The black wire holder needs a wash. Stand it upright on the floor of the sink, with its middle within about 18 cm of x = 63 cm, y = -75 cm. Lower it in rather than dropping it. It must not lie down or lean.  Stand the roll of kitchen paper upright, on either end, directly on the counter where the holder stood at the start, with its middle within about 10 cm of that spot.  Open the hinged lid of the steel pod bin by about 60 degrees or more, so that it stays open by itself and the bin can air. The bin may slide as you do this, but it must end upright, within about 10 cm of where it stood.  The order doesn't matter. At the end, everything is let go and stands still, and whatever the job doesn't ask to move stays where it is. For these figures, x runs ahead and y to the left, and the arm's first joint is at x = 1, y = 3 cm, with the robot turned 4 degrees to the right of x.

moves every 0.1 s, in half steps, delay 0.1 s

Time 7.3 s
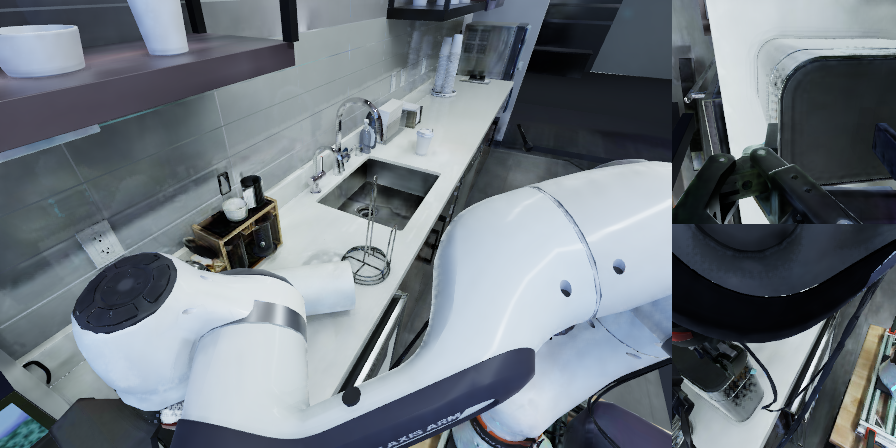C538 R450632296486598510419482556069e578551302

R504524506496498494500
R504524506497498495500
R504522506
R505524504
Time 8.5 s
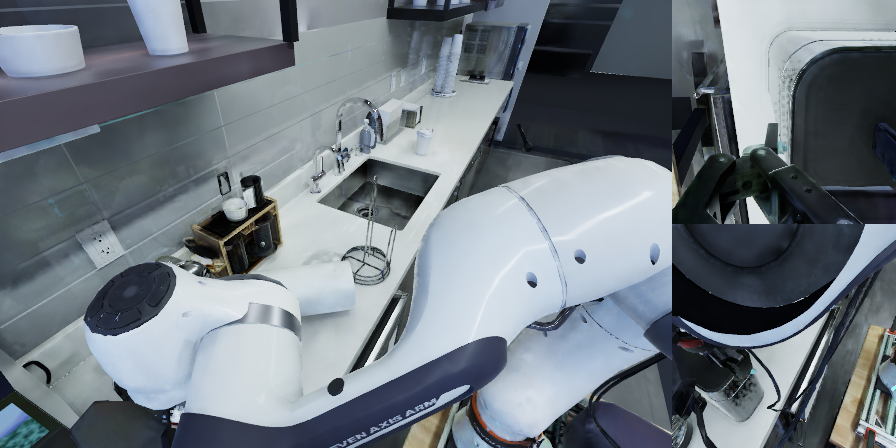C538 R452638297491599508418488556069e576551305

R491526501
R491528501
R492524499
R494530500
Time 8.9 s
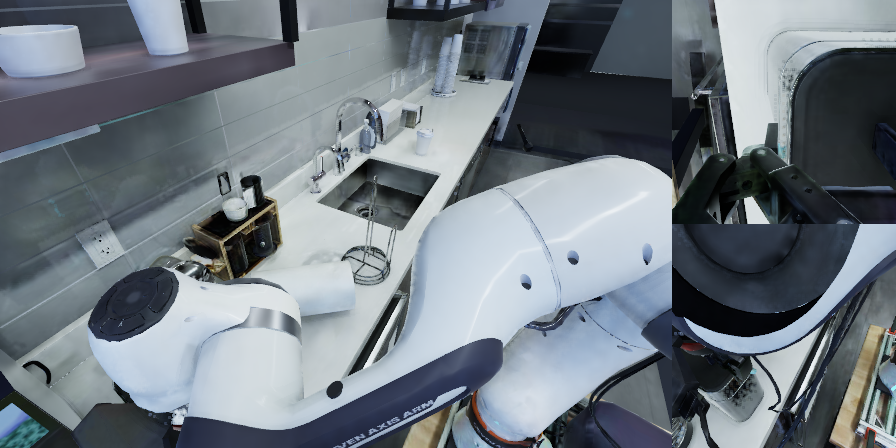C538 R452639298490599509418487556069e575551305

R496536499
R500500500500500500500
R500500500
hold
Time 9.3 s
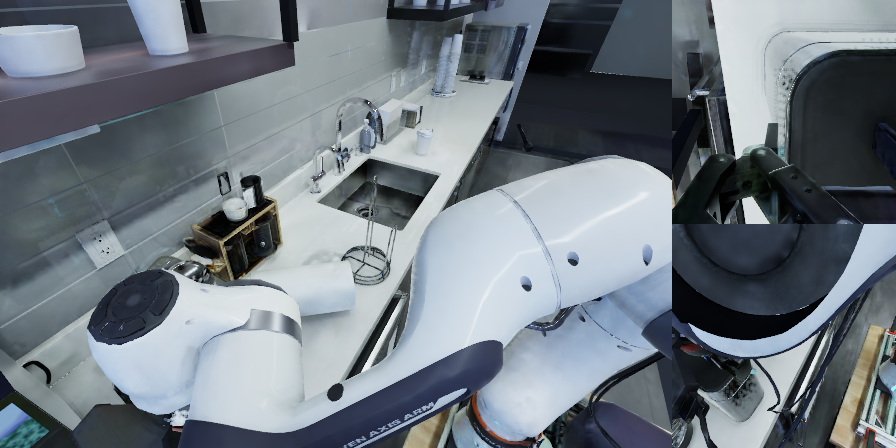C538 R451640298490599509418486556069e575551305

hold
R497500501
R495500503498498499500
R492502504496498501500
R490502505
R492502504496498501482
R494502500496496501482
R496502499496496501484
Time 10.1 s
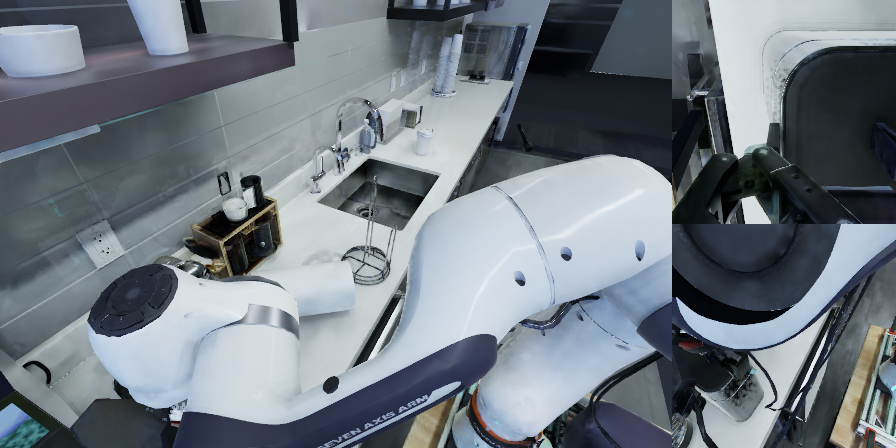C538 R450639298490599509419486556057e575551306

R498508499496496499495
R500512500
R500512500
R500512500
R500512500
R500512500
R500512500
R500512500
R489488507
R476466515
R476466515
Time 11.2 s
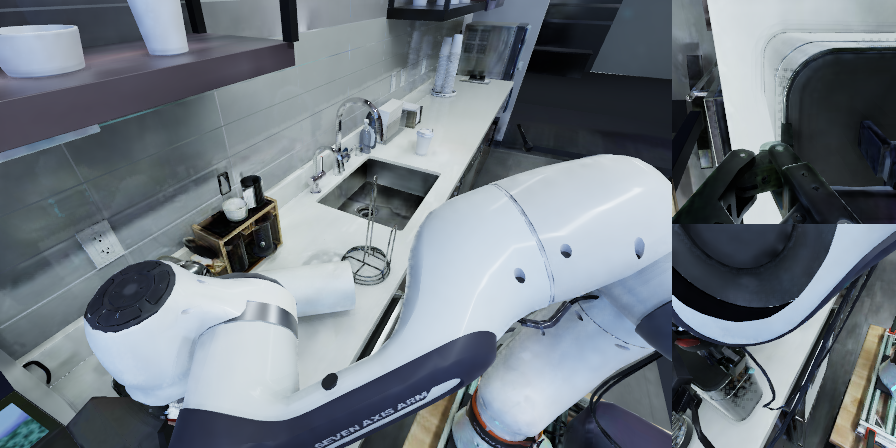C538 R450638299490599508418487556051e574551306

R476470515
R482480511
R487486508
R492490506
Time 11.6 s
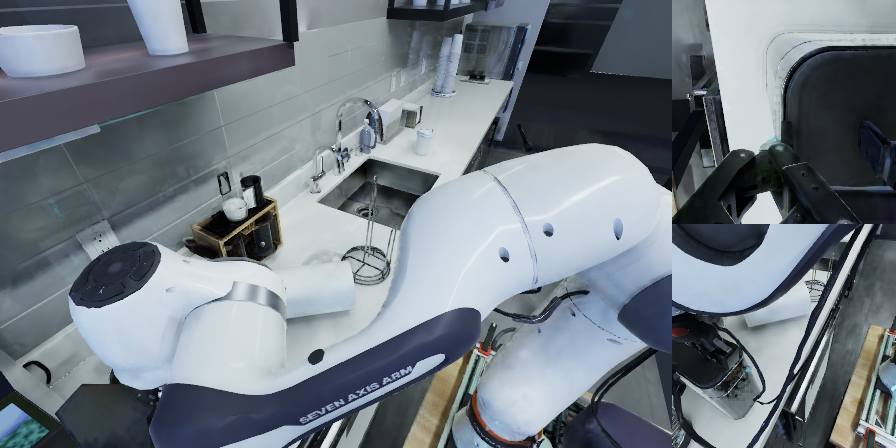C538 R448635300491599507418488556051e572551309

R497494503
hold
hold
R505504497
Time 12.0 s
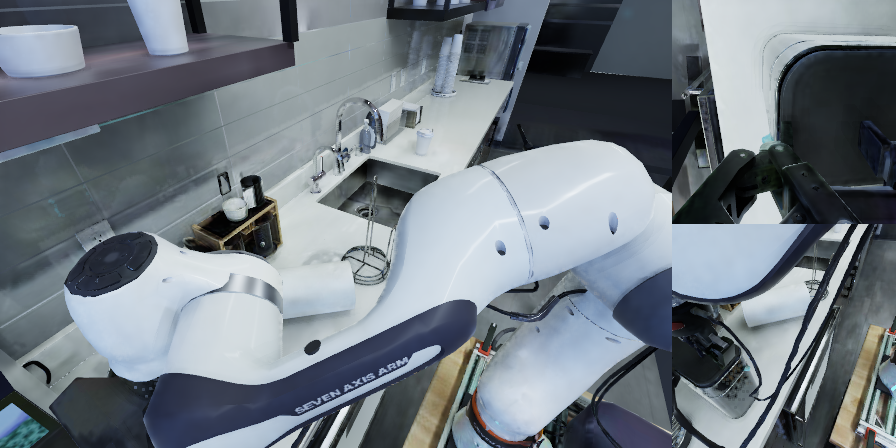C538 R446633301490599507418488555051e572551309

R506506496
R506506496
R506506496
R506506496
R505506497
R505504497
R503502497
hold
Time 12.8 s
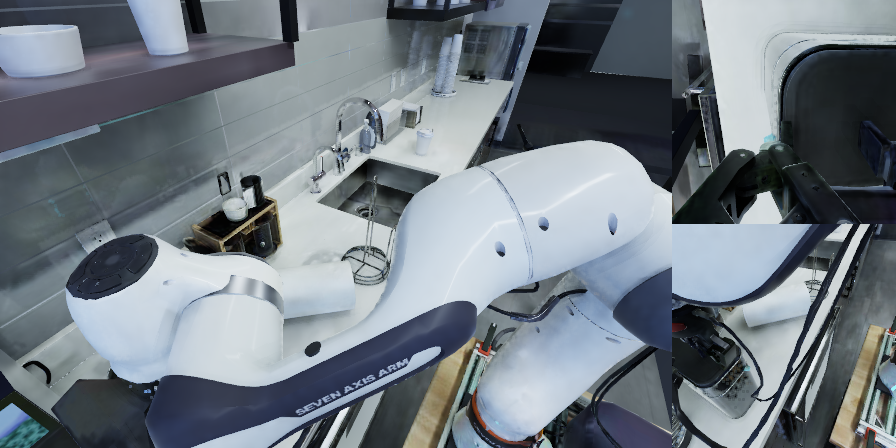C538 R447634301490599507417488555051e572551309

hold
hold
hold
R497496501507502511536
R494492504514502521536
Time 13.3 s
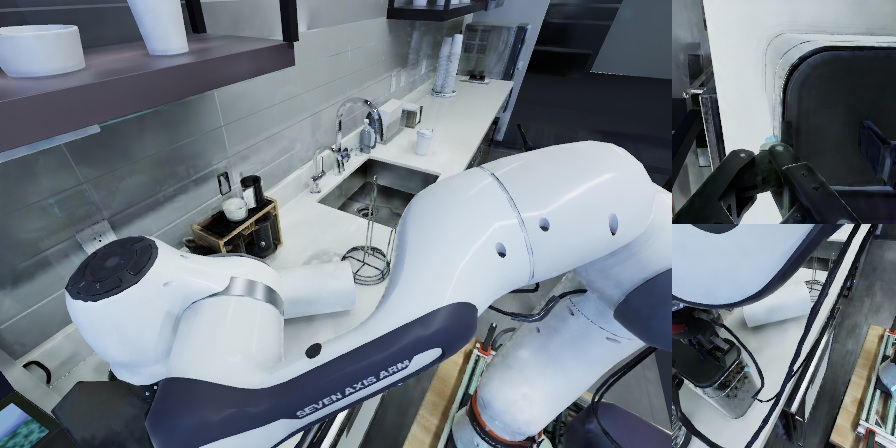C538 R447634300490599507417488555053e572551309

R492490504522502535533
R496488507528502543524
R501488509533504547514
R506486513534506549505
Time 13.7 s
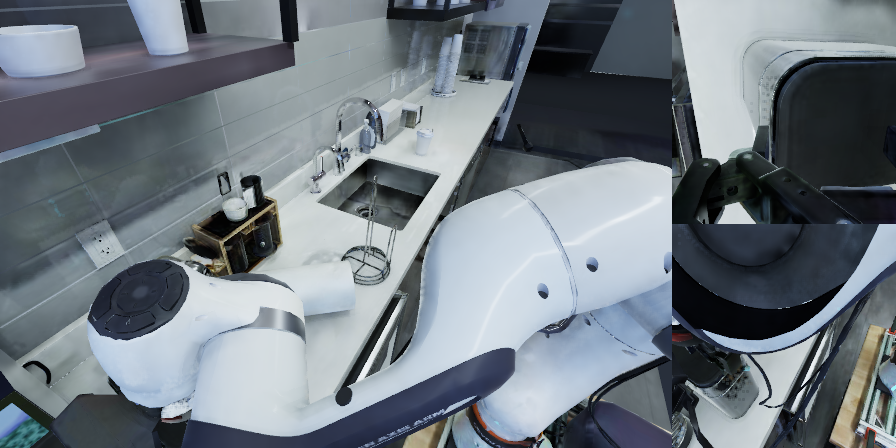C538 R445633299476596515420472552085e579552302

R510486516534506549500
R510486516536504550500
R507492517532504544500
R503498516528504537500
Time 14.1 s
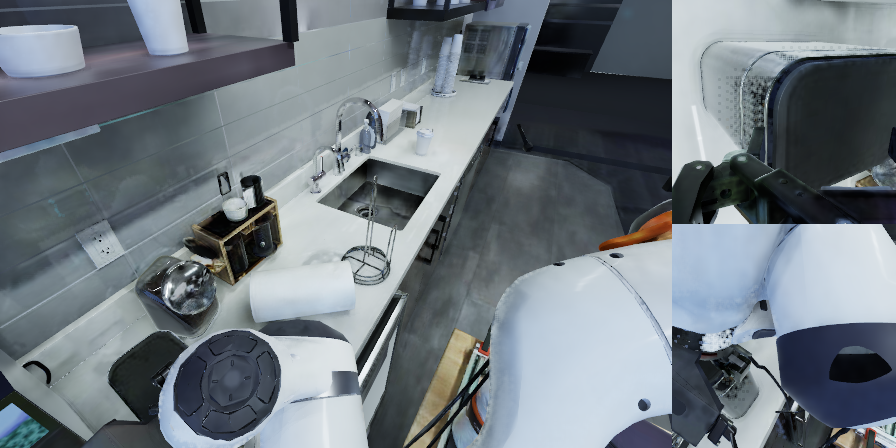C538 R445632300453583530431444546087e591556288

R499502516519504525500
R490504518511502516500
R487502515508502509500
R484500510504500506500
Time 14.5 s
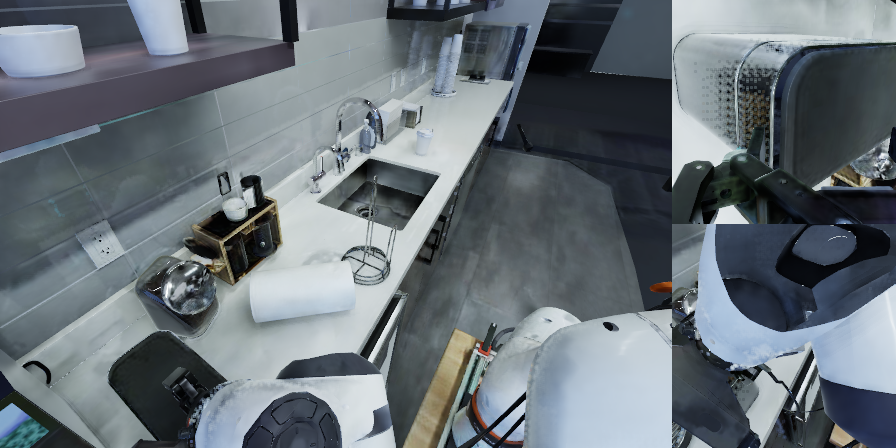C538 R446633301446576537437435542087e596559281

R484498503
R485498499
R486498497
R486498497
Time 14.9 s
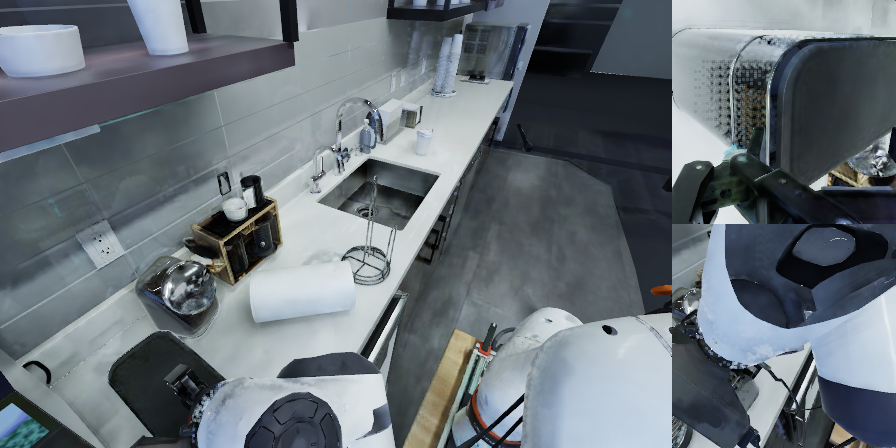C538 R446633302446575538437434542087e596560280

R488500498
R492500497
R494500498
R497500497
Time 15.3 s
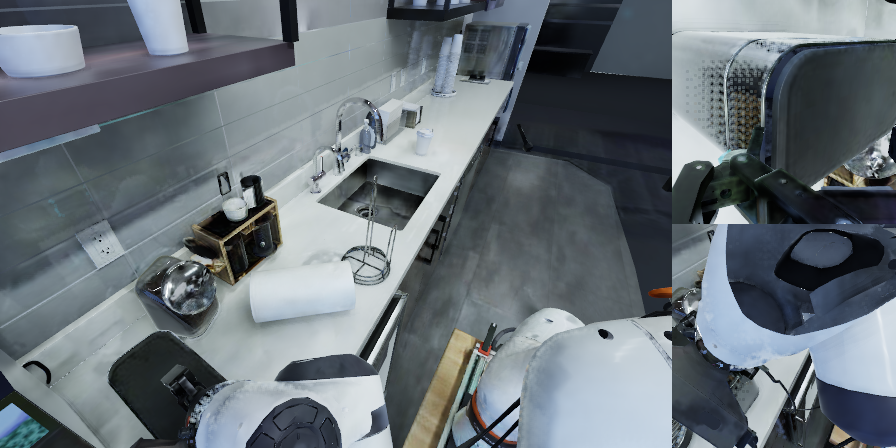C538 R445633302445574538438433541087e595560280

hold
hold
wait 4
R498500499498500499482
R498500499498500499482
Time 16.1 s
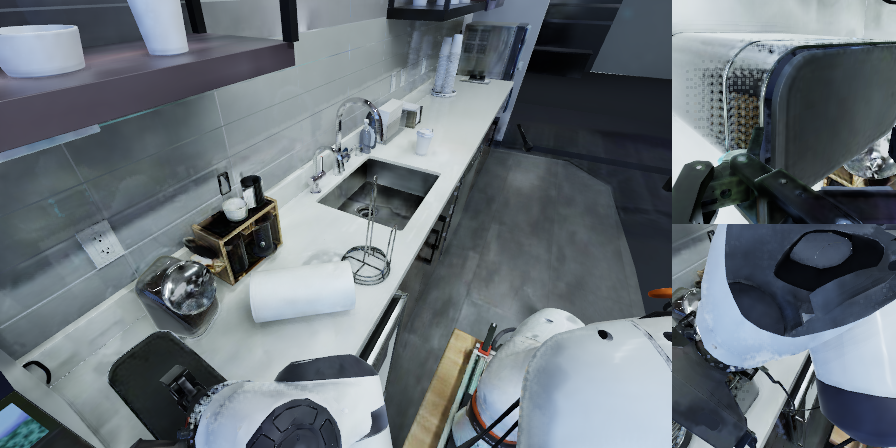C538 R445632302444574538438433541086e595560280

R498500499498500499485
R500500500498500499495
hold
hold
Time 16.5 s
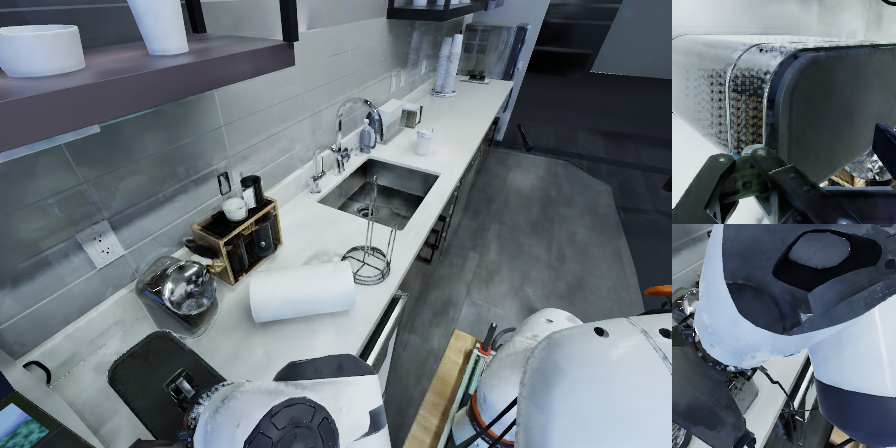C538 R444633302445574537438433541069e595559280

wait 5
R499490502504500506500
R499482504507500511500
R497470503511500516500
R498460506515502520500
R499456508516502522500
